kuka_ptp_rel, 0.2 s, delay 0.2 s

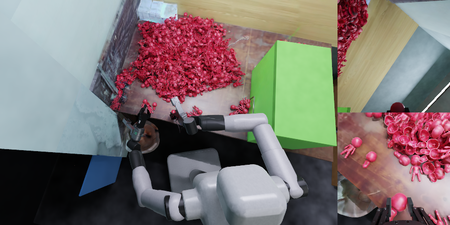R joints 69 4 -101 -80 119 10 -58, 464 142 88, 53 24 -81, 30 -95 -9, 29. L joints -1 29 1 -60 -137 61 -27, 496 303 190, 79 -48 39, -2 61 79, 26. Camera 168 219 1221, 26 -4 -97, -15 -99 0

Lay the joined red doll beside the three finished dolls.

R: PTP_REL {A1 0.24, A2 0.41, A3 0.06, A4 2.50, A5 0.02, A6 -0.42, A7 9.79}
R: GRIP(18.7)
L: GRIP(15.5)
